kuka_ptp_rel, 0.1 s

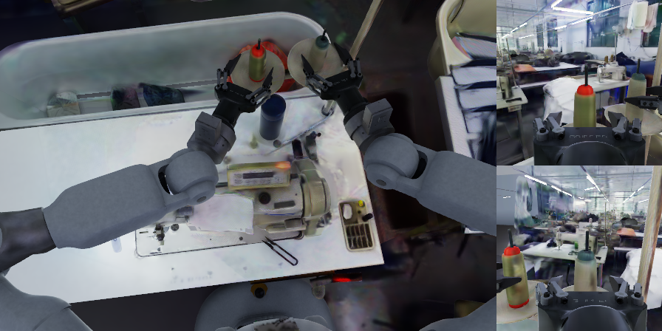R joints -146 -27 96 119 93 6 38, 630 -173 397, 95 26 -18, 26 -97 0, 75. L joints 151 46 -101 -114 -96 -6 -38, 619 -34 395, 84 -51 -18, -52 -85 0, 76. Camera 179 35 1170, 27 -3 -96, -12 -99 0

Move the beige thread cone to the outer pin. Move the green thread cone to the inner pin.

R: GRIP(74.8)
L: PTP_REL {A1 0.02, A2 0.30, A3 0.00, A4 0.34, A5 -0.06, A6 0.03, A7 0.01}
L: GRIP(75.0)
